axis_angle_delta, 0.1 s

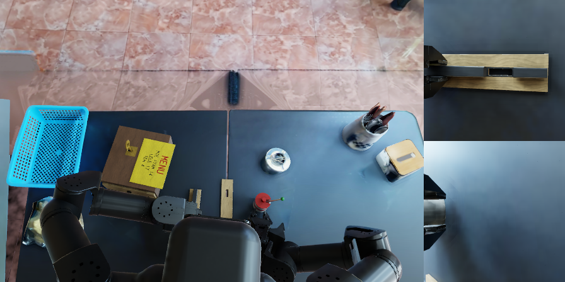R 296 -167 22, 69 -9 -72, 13 99 0, 29. L 244 82 24, 7 0 -100, 2 100 0, 13. Camera 40 -1 1257, 40 2 -92, 8 -100 1

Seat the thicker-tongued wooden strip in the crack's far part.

right position: -0.4 0.0 0.0; rotation: 0.05 -0.06 -1.00 0.4; gripper: 6.3
left position: 0.1 0.0 0.9; rotation: -0.56 -0.70 0.44 0.1; gripper: 0.0
